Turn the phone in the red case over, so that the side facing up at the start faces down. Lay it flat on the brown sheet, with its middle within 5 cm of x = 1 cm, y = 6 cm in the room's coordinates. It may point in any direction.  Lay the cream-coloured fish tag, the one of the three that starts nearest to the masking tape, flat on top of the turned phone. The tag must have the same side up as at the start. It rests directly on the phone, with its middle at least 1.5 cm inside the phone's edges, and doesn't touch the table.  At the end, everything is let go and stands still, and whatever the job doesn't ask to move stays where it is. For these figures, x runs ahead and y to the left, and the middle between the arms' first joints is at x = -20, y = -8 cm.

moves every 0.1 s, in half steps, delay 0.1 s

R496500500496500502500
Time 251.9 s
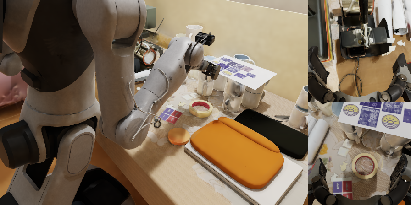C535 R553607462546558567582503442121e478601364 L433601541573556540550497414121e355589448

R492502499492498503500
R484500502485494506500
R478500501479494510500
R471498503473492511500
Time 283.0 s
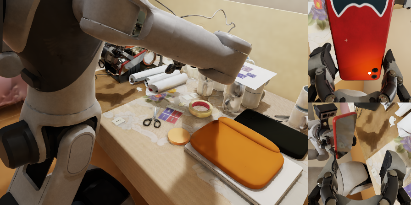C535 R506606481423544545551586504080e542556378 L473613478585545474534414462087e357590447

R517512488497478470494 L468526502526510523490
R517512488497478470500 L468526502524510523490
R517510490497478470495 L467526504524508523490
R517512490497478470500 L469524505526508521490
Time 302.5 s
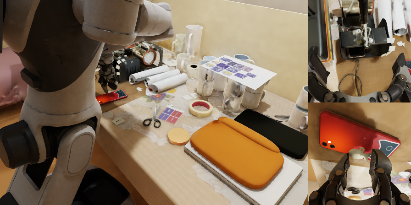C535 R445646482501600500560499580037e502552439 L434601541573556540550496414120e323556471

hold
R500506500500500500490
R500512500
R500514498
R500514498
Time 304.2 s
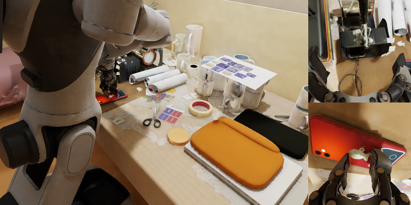C535 R445653482501600500560499580037e500557438 L434601541573556540550496414120e323556471

R500500500
hold
hold
hold
R500500500500500500514
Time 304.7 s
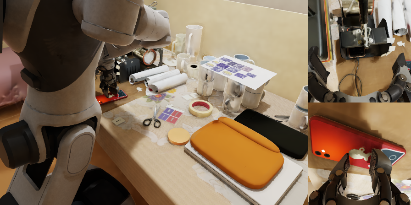C535 R445653482501600500560500580037e500557438 L434601541573556540550496414120e323556471

R500500500500500500512
R500488500500500500513
R500476500500500500506
R500448502500500500507
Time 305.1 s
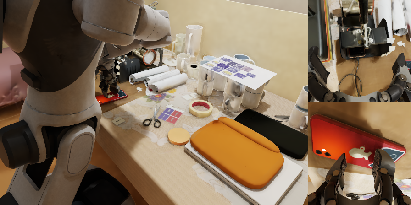C535 R445652482501600500560500580052e501556438 L434601541573556540550496414120e323556471

R500426502500500500505
R510414501502500500508
R522412499502500500506
R529426497502500500509
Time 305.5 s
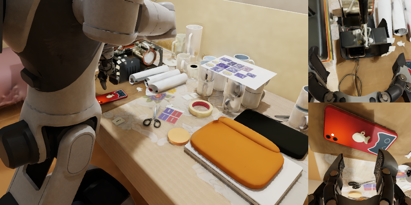C535 R447636481501600499560500580060e506550438 L434601541573556540550496414120e323556471

R529442497502500500506
R518468498
R506488501e504480502
Re498486504
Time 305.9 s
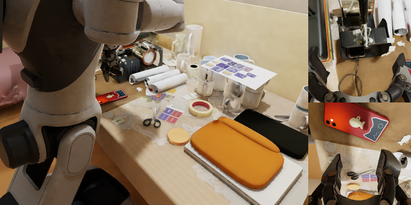C535 R450629481501600500560500580066e511544437 L434601541573556540550496414120e323556471

hold
hold
hold
hold
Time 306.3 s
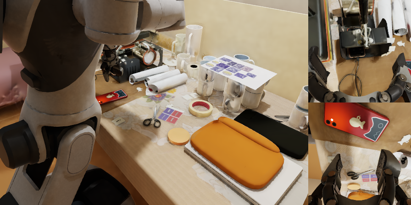C535 R450629481501600500560499580066e511543437 L434601541573556540550496414120e323556471

hold
hold
hold
hold
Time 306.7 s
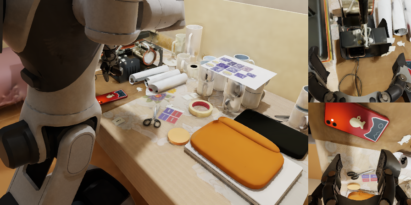C535 R450629481501600500560499580066e511543437 L434601541573556540550496414120e323556471

hold
hold
hold
hold
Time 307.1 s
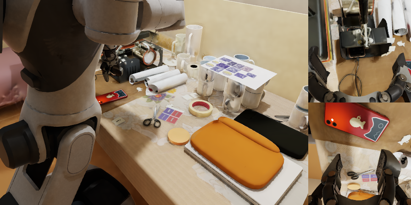C535 R450629481501600500560499580066e511543437 L434601541573556540550496414120e323556471

hold
hold
hold
hold
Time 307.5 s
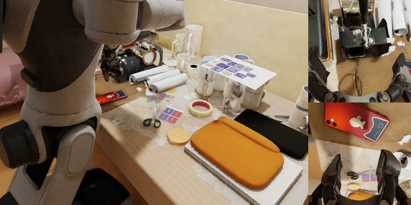C535 R450629481501600500560499580066e511543437 L434601541573556540550496414120e323556471

done
